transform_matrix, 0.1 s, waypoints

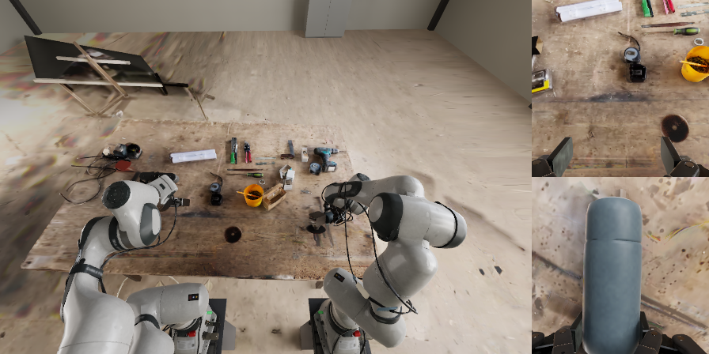R 463 -348 63, -3 24 -97, -88 -47 -9, 58. L 349 358 405, 49 1 -87, -3 -100 -3, 89. Camera -117 -15 1149, 63 1 -78, 0 -100 -1
right matrix: 0.472 -0.881 -0.031 0.463 -0.852 -0.465 0.241 -0.348 -0.227 -0.088 -0.970 0.063; gripper: 0.058
left matrix: 0.874 -0.035 0.485 0.349 -0.044 -0.999 0.008 0.358 0.485 -0.028 -0.874 0.405; gripper: 0.089

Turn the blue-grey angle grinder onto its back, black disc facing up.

right matrix: 0.491 -0.855 -0.170 0.474 -0.845 -0.514 0.147 -0.354 -0.213 0.071 -0.974 0.085; gripper: 0.018
